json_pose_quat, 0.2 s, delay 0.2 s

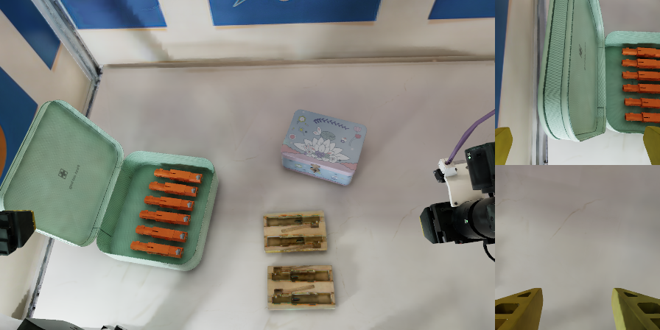R 247 -270 168, 27 6 -96, 19 -98 -1, 45. L 209 493 278, 68 -6 -73, -7 -100 2, 91. Camera 11 7 856, 45 11 -89, 5 -99 -10
{"right": {"position": [0.247, -0.270, 0.168], "rotation": [0.018, -0.985, -0.096, -0.140], "gripper": 0.045}, "left": {"position": [0.209, 0.493, 0.278], "rotation": [0.023, 0.931, -0.029, 0.364], "gripper": 0.091}}

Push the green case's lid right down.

{"left": {"position": [0.213, 0.499, 0.285], "rotation": [0.015, 0.920, -0.026, 0.390], "gripper": 0.092}}
